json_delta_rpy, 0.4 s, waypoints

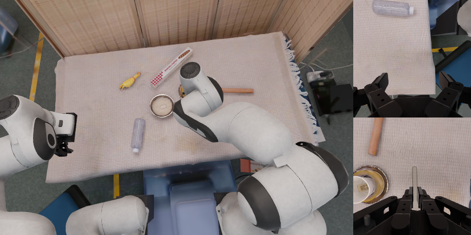R 458 -96 181, 1 -18 -98, -99 -14 2, 8. L 280 409 332, 0 -1 -100, -100 -1 0, 85. Camera 75 6 1138, 32 1 -95, -3 -100 -2

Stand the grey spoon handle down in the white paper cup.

{"right": {"position": {"x": 90.4, "y": 19.9, "z": 17.7}, "rotation": {"roll": 31.5, "pitch": 3.5, "yaw": 8.5}, "grip": 0.00}, "left": {"position": {"x": 0.2, "y": 0.0, "z": 0.0}}}
